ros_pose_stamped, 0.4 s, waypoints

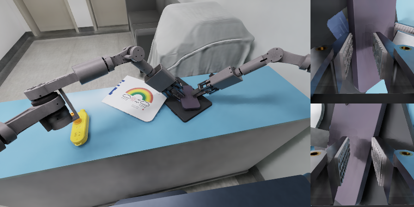R 545 -278 44, 27 61 -75, 19 -79 -57, 24. L 549 -196 41, 0 -68 -74, -2 -74 68, 23. Base. Head -8 48. Camera 58 -7 556, 66 -9 -75, -14 -99 -1
right_pose: {position: {x: 0.5454, y: -0.2779, z: 0.0441}, orientation: {x: -0.933, y: -0.049, z: -0.163, w: 0.316}}
right_gripper: {position: 0.0244}
left_pose: {position: {x: 0.5493, y: -0.1959, z: 0.0411}, orientation: {x: 0.932, y: -0.010, z: 0.002, w: 0.362}}
left_gripper: {position: 0.0234}
base: {forward: 0.0000, left: 0.0000, turn_left: 0.000}
head: {pan: -0.140, tilt: 0.836}

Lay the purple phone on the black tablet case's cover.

right_pose: {position: {x: 0.5436, y: -0.2782, z: 0.0516}, orientation: {x: -0.933, y: -0.053, z: -0.165, w: 0.316}}
right_gripper: {position: 0.0806}
left_pose: {position: {x: 0.5442, y: -0.1955, z: 0.0511}, orientation: {x: 0.928, y: -0.012, z: -0.001, w: 0.374}}
left_gripper: {position: 0.0806}
head: {pan: -0.139, tilt: 0.833}
